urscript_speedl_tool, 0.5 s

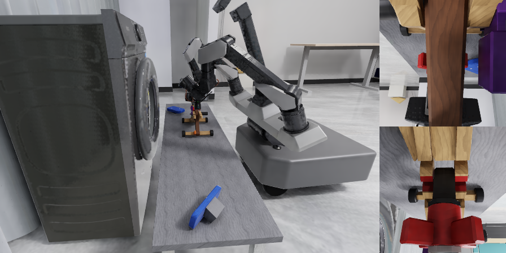R 31 334 1187, 4 38 -92, 100 1 5, 19. L 32 286 1132, -4 34 94, -100 1 -5, 19. Camera 770, 0 37 93, 100 1 0

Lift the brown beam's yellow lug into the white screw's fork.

speedl(in_tool([-0.009, -0.001, 0.022, 0.00, 0.23, -0.01]), a=5) # right
rq_move(255) # right
speedl(in_tool([0.013, 0.000, 0.009, -0.02, 0.14, 0.00]), a=5) # left
rq_move(255) # left
